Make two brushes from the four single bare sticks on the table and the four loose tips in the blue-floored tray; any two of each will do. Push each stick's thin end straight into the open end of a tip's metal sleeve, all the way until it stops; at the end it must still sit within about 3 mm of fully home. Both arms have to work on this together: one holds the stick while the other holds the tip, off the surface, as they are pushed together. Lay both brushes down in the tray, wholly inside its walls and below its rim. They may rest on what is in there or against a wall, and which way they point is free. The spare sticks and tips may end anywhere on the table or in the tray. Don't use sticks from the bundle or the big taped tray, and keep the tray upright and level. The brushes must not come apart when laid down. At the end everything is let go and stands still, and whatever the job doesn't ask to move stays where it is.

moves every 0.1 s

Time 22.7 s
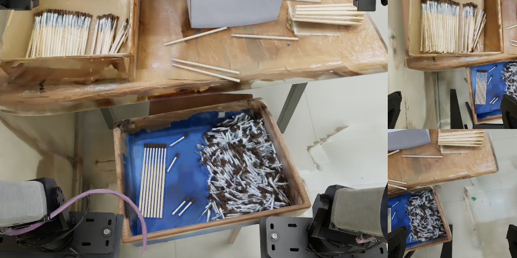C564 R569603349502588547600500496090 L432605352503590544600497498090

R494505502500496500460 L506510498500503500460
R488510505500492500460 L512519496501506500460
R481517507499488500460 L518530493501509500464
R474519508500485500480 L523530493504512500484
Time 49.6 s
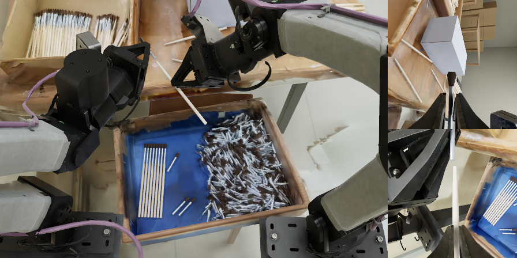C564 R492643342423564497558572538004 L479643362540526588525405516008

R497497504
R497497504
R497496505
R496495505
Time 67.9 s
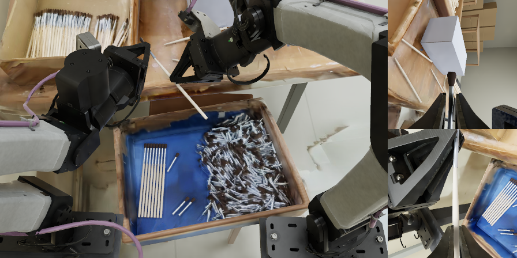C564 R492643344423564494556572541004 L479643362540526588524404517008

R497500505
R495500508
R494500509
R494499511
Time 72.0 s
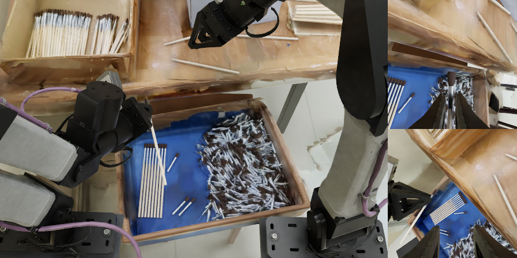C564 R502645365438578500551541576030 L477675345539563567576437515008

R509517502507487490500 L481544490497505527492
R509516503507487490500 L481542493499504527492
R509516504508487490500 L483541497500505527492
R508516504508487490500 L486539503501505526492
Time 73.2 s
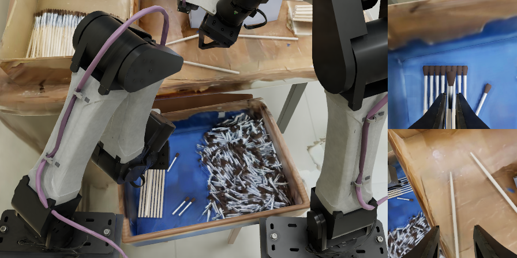C564 R506659379457589511530503595030 L477715342511586550599491494008

R499527494500494496500 L478518498501496510492
R499527490498495496500 L479516498501496509492
R500524488497495496500 L479513498501496509492
R500520486496496497500 L479510498501495509492
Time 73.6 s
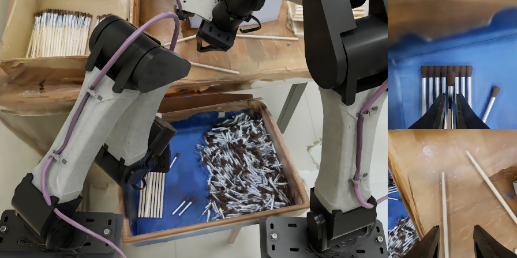C564 R505665381459590514527498596030 L477719343510585551599492493008

R500519485495497498500 L480508498501495508492
R500519484494498499500 L478509496501495508492
R500520483494498498500 L477510494500495509492
R500520482494498498500 L477510494500495509492
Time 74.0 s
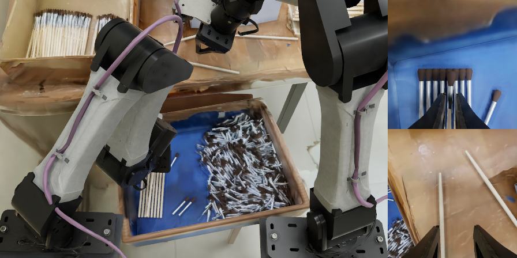C564 R504668382459590514526497596030 L477721343510585552599492493008

R500517482494498499500 L479507496500495509492
R501514482493498499500 L479506496500495508492
R502511482493499499500 L478505495500495509492
R502510482493499499500 L478505494500495509492
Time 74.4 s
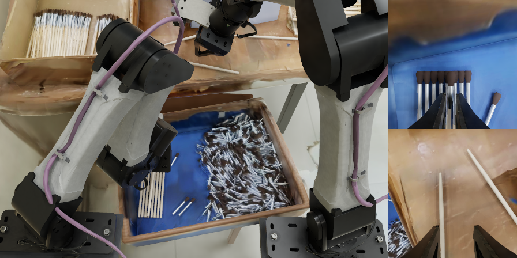C564 R504669382459590514526497596030 L477721344511585552599492493008

R502509482493499499500 L477505494499495509492
R502509482493499499500 L477505494499495509492
R502509482493499499500 L477506494499495509492
R502509482493499499500 L478506494499495509492
R502509482493499499500 L477506494499495509492
R502508483494499499500 L477506493499495509492
R500506486495499499500 L477506493499495509492
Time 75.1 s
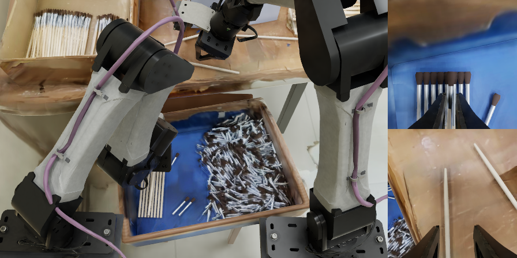C564 R504671379460591512526499597030 L477721344511584553599492493008

R499502491497499500500 L477506493499495509492
R499500495 L477506493499495509492
R500500495 L477506493499495509492
R500500495 L477505493499495509492
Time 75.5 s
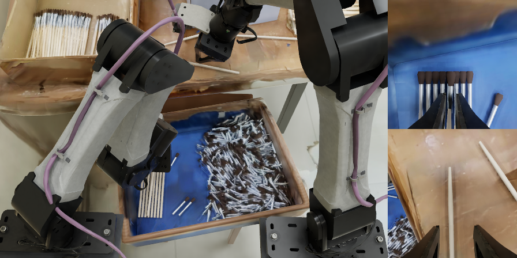C564 R504671379460591511525500597030 L476721344509585553600493493008

R500500495 L479505493499496508492
R500499496 L483503494499496506492
R500499496 L486503496499497505492
R500499497 L487502496499497505492
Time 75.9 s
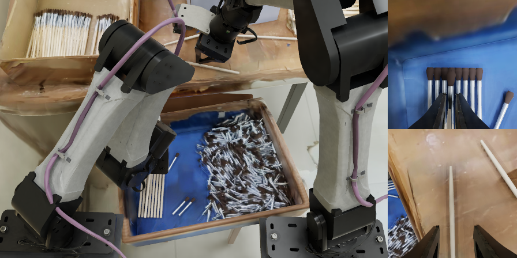C564 R504672378460591511525500597030 L475722343507585553600496494008

R500499497 L488502496499497504492
R500498497 L488502496499497504492
R500498497 L488502496499497504492
R500498497 L489502496499497504492
R500498497 L489502496499498504492
R499498497 L488502496499497504492
R499498498 L488502496499497504492
R499498498 L489502496499498504492
R499498499 L489502496499498504492
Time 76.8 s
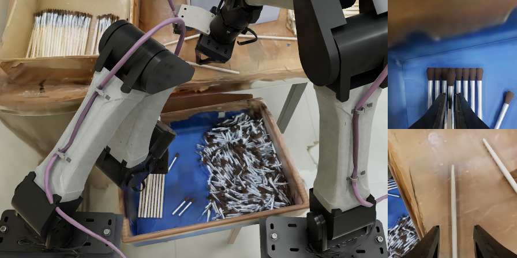C564 R504672378460591510525501597030 L475722343506585553600496494008

R499498499 L489502496499497504492
R499498499 L489502496499498504528
R499498499 L489502496499498504528
R499498499 L489502496499497504522
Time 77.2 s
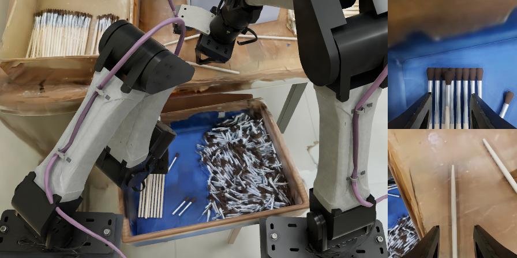C564 R504672378460591510525501597030 L475722343506585553600496494034

R499498499 L489502496499498504500
R500498499 L489502496499497504500
L488502496499497504500
L489502496499498504500
L488492496499497504500
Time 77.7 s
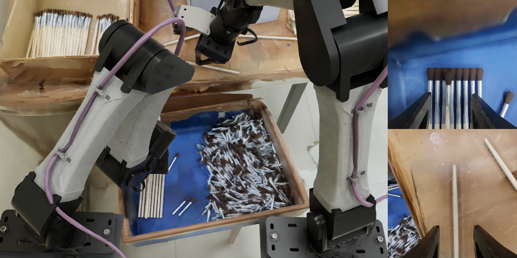C564 R504672377460591509525501597030 L474722343506585552600496494035

R500498500 L489482496499497504500
L494466493498502505500
R500498501 L502455493498507504500
R500498501 L507465488496513504500
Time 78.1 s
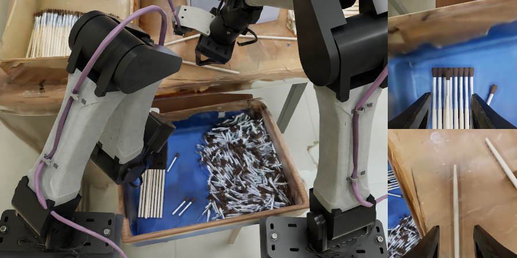C564 R504672377460591509525502597030 L476710343508584553600496491035

R500497501 L508483479492518506500
R500497501 L505503470489521509500
R500498501 L507510469488522509500
R500498501 L510511476490522506500
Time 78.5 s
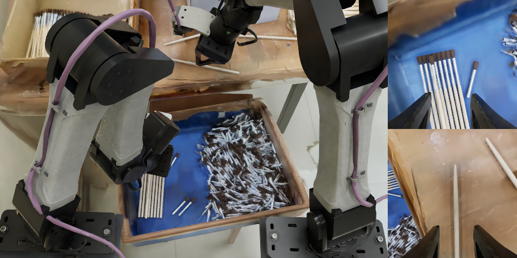C564 R504672377460591509525502597030 L479709336514589544596499471035

R500497501 L512512483492519504500
R500498501 L512512489494516503500
R500497501 L506511491495512503500
R500497501 L501511492496508504500
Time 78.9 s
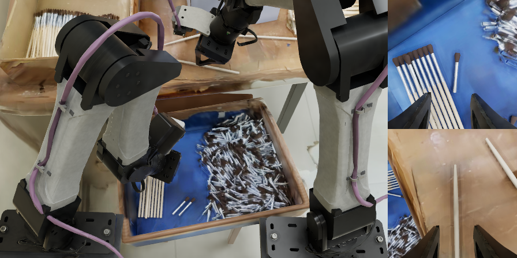C564 R504672377460591509525502597030 L484712334520590538590498457035

R500497501 L498511495497504503500
R500497501 L498512498498503503500
R500498501 L499511500498502502500
R500498501 L500510502
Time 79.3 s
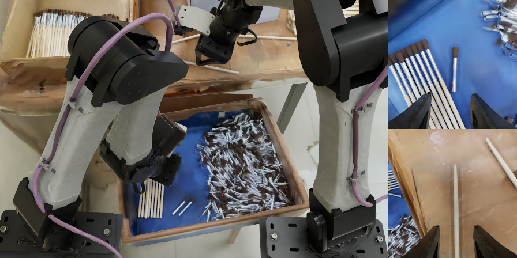C564 R504672377460591509525502597030 L484715333519592535589499454035

R500498501 L501509503
R500498501 L500507502
R500498501 L498504500
R500498501 L498502500
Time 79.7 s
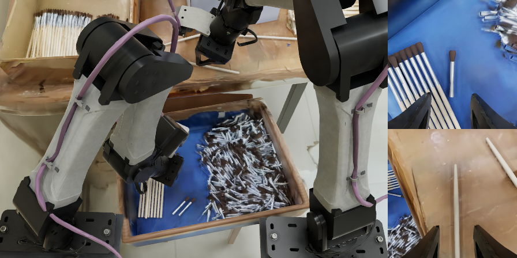C564 R504672377460591509525502597030 L485717333520592535588499453035

R500497502 L498501500
R500497502 L497502500
R500497502 L497502500
R500497502 L497502500
R500497502 L497502499
R499498502 L496502499
R500497502 L496502499
R500498501 L496502499
R500498501 L496502499
R500498501 L496502499
R499498501 L496502499
R500498502 L497501499
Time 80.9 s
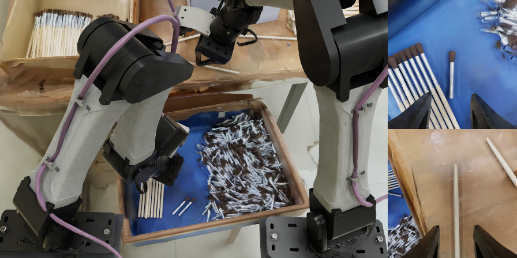C564 R504672377460591509525502597030 L485717333520592535588499453035

R500498501 L497501500
R500498501 L497501500
R500498502 L497501500
R500498501 L498500500
R500498501 L498500500
R499498501 L498500499
R500498501 L498500499
R500498501 L498500499
R500498501 L498501499
R499498501 L498500500
R500498501 L498500499
R498501501501500500494 L501502502500501501485
R497505501502500501494 L503505504500501501485
R497506501 L503505504500501501491
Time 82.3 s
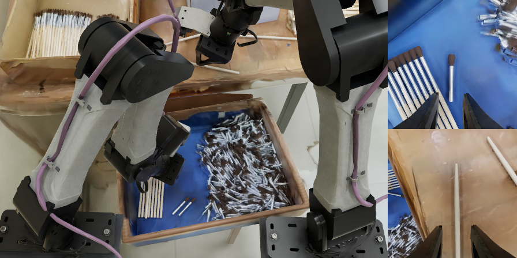C564 R505673377460591509525502597025 L486717335520591535588499452021

R496509500 L503506503
R494509502 L503507503
R494510502 L503507503
R495514501 L502508503
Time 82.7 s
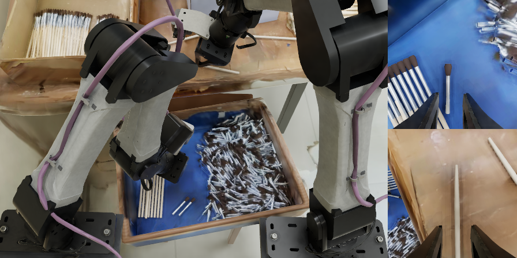C564 R504673377459591510524500597025 L488719336520591536588499452021

R496517500 L501508501
R497518499 L500507500
R497520498497500499500 L500507500
R498521498496500498500 L500508500
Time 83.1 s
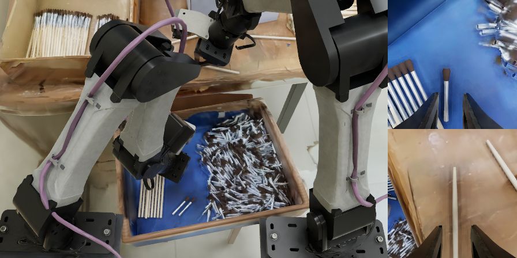C564 R503674378459590512524499597025 L488721337520591535588499452021

R498521497496500498500 L499509500499501502500
R498518498496500499500 L499509500
R498514499 L500508500
R498514500 L500508500499500501500
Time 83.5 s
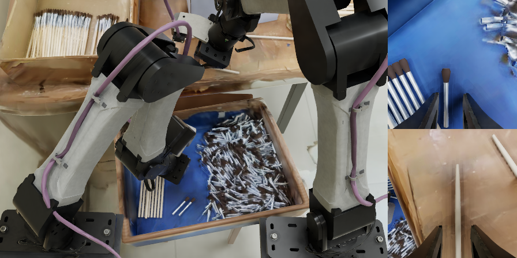C564 R503676377459591510524500597025 L488724337519592534587500451021

R498514500 L500505500
R498514500 L501502501
R498513500
R498513500
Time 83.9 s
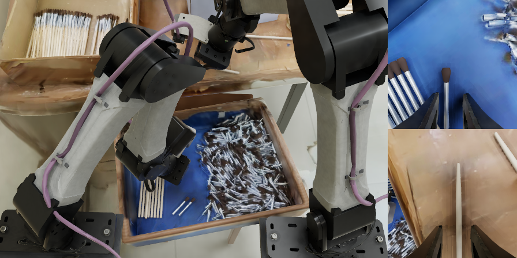C564 R504677377459591509524501597025 L488725336518592533587500451021

R498510500
R498506502
R498506502
R497506502
R497506502
R498505502
R497505502 L501501501
R497505502
R498505502
R497506502 L501501501
R498506502
R498506502
R498506502
R498505502
R497505502
R498505502 L501501501
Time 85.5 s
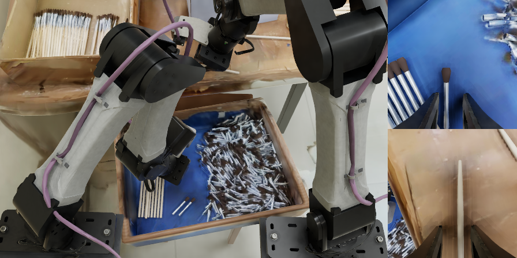C564 R504678377460591508524502597025 L488725336518592533587500451021

R498504502
R498504502
R498504502
R498504502
R498503501
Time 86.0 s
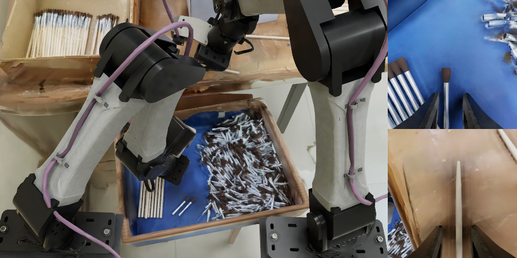C564 R503679377459591508524502597025 L488725336518592533587500451021

R498502500
R499502499
R500502499
R500502499
R500502499
R500501499500501499476 L501501501500500500479
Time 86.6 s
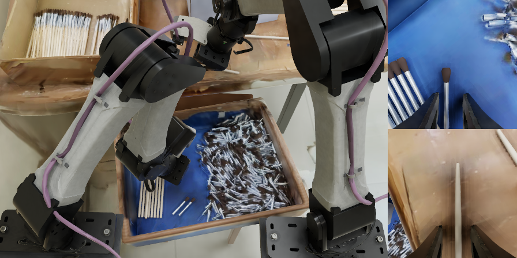C564 R503679377459591509524501597018 L488725337518592534587500452015

R500500499500501499476 L501502501500500500479
R500501498499501499491 L501502501500500500491
R501501499 L501502500500500500492
R502501499 L501502500500500500492
R502501499
R502493499 L500490499
R502485499 L500479498
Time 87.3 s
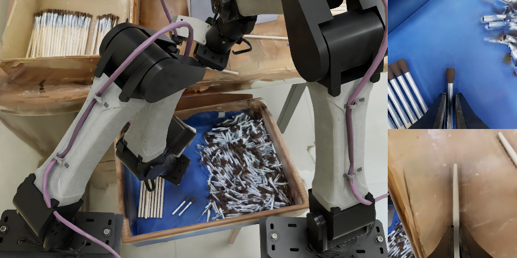C564 R502678377459591509524502597004 L488724337518592534587500451008

R502468498499502500497 L500458499500496495492
R502452495498502501497 L502440502500492490492
R503445485495506504497 L502439504500488484492
R503441477493510507497 L498448504499485482492
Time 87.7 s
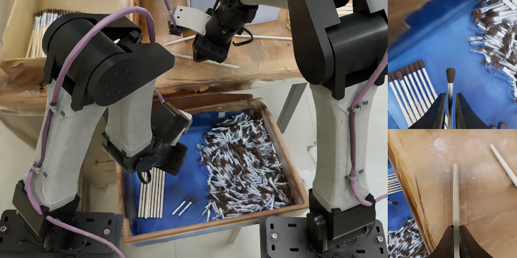C564 R502670376458591507526505596004 L488707338526589537590492457008

R504451470491513509497 L496458503498483481492
R505464465488515509497 L496461500496483480492
R506477461485515509497 L499459503497483478492
R506482461484515510497 L501456506498483477492
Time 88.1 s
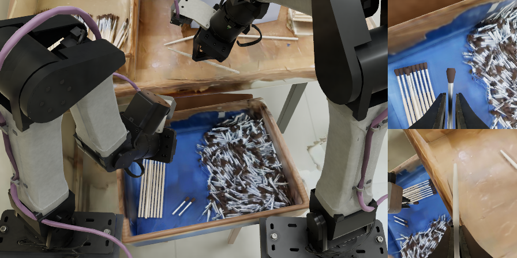C564 R502661368452587503536517592004 L486695339535583543593475472008

R505480464485516510497 L501457506498483477492
R505477466487516511497 L500458506498483478492
R505475468488517511497 L498459506497483478492
R504475468488517511497 L497460507497483478492
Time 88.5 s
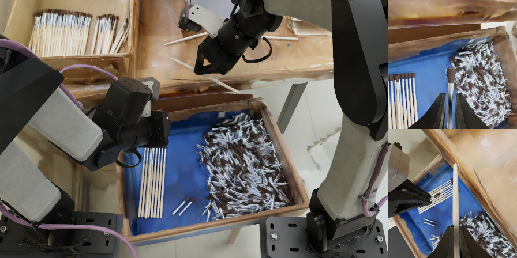C564 R503657357444583498547533582004 L486681343545573551588455486008

R504476470488517512497 L496461508497483478492
R503477470488516512497 L496463508496483478492
R504478470488516512497 L495464510496484477492
R503479471488516511497 L495464511496484477492
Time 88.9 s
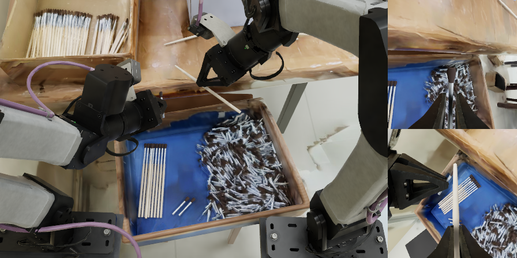C564 R504652347437577496554549568004 L484669347550563560578437500008

R502478471488516512497 L495464513497484477492
R502479471488516512497 L496462514497484477492
R501479472488516512497 L496459518498484476492
R500480475489516511497 L497458520499484477492
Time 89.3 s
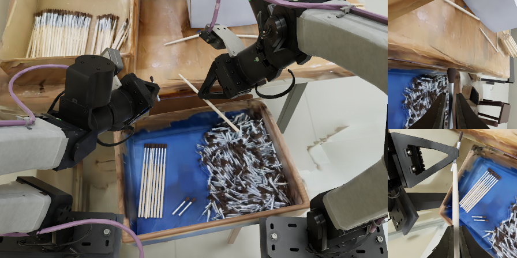C564 R504648338429571496558562553004 L482660351551554567563423514008

R499484484492512509497 L500464517501489481492
R492487493494510507497 L501466515501490483492
R487489499495508506497 L499468514502491484492
R485491500496508506497 L500465516503491485492
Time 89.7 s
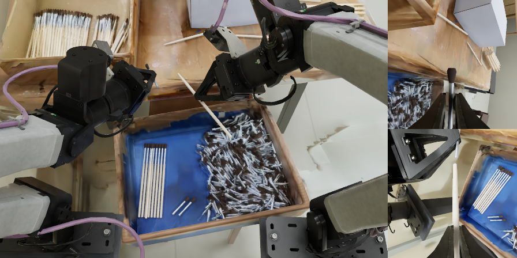C564 R502645336425566498560569541004 L481654355550549571550416522008

R486491499497506505497 L500465516504492486492
R491493499499505504497 L501470512504494489492
R493493502501504503497 L500473510504495491492
R494494504502502503497 L500475509504495492492
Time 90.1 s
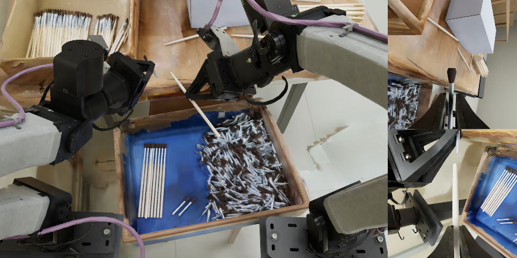C564 R498644336424564498560572536004 L481650357550545574543413524008

R494495504502501502497 L500475510505495492492
R493496505 L499475510505495492492
R492496506 L499475510505495492492
R492495508503501501497 L499473511506495493492
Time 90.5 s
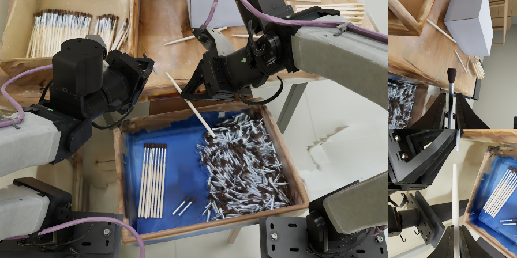C564 R496645337423564497559573535004 L480649357550544575539412526008

R495493508504501501497 L500474510506496494492
R497493507504501501497 L500475509506497495492
R499494506504501501497 L500478508506498495492
R499495505504501501497 L500480507506498496492
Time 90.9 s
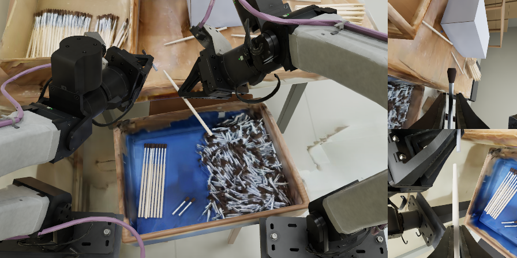C564 R495644337423564498559573535004 L480648358549543576537411526008

R499495505504501501497 L500480507505498496492
R500495505504501500497 L501480506505498496492
R500496504503501500497 L501480506505499496492
R500496504503500500497 L501480506506499496492
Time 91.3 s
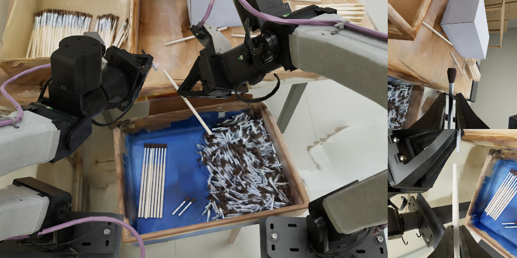C564 R495644338423563498559573535004 L480648358549543576536411527008

R500496504503500500497 L501480506506499496492
R500496504504500500497 L501480506506499496492
R500496503504500500497 L501481506506499496492
R500496503504500500497 L501480506506499496492
R501495503504500500497 L501480506506499496492
R501495503504500500497 L501480506506498497492
R501496503504500500497 L501480506506498497492
R501496503504500500497 L501480506506499496492
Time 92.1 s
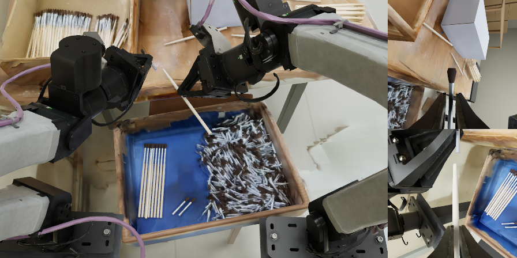C564 R495644338423563498559573535004 L480648358549543576536411527008

R501496503504500500497 L501480506506499496492
R500496503504500500497 L502480505506499496492
R501496503504500500497 L502480506506499496492
R501496503504500500497 L502480506506499496492
R501496503504500500497 L502480505506499496492
R501496503504500500497 L502480505506499496492
R500496503504500500497 L502480505506499496492
R500496503503500500497 L502480505506499496492
R500496502503501500497 L502480505506499496492
R501496502503500500497 L502482505505499497492
